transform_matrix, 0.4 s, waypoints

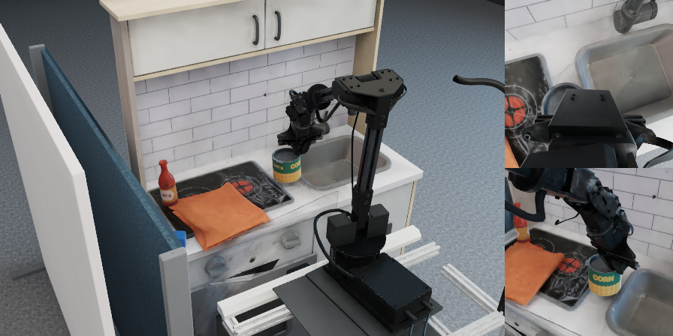R 284 -83 79, 36 -21 -91, -38 -92 6, 4. Camera -582 607 746, 70 -46 -55, -55 -84 0
matrix: 0.852 -0.376 0.364 0.284 -0.319 -0.925 -0.208 -0.083 0.415 0.061 -0.908 0.079; gripper: 0.004

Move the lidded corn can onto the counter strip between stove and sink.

matrix: 0.825 -0.389 0.409 0.286 -0.326 -0.920 -0.217 -0.095 0.461 0.046 -0.886 0.076; gripper: 0.000
